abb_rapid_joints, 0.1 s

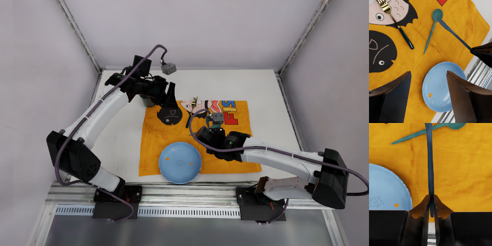R joints 61 76 53 -43 33 49, 197 -97 119, 64 4 -77, 8 -100 2, 7. L joints -22 90 86 -44 34 2, 323 77 243, 29 -71 -64, -68 -62 39, 54. Camera -111 16 850, 49 1 -87, 2 -100 0
T_ROB_R: MoveAbsJ [61.5,75.8,53.0,-43.3,33.2,49.0], vmax, fine, tool0;
T_ROB_R: g_MoveTo 6.6;
T_ROB_L: MoveAbsJ [-22.2,89.8,86.2,-44.4,33.8,2.0], vmax, fine, tool0;
T_ROB_L: g_MoveTo 54.4;

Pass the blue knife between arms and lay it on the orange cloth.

T_ROB_R: MoveAbsJ [55.6,72.7,51.9,-34.5,22.0,26.9], vmax, fine, tool0;
T_ROB_R: g_MoveTo 0.0;
T_ROB_L: MoveAbsJ [-23.1,89.6,84.6,-43.0,36.5,7.4], vmax, fine, tool0;
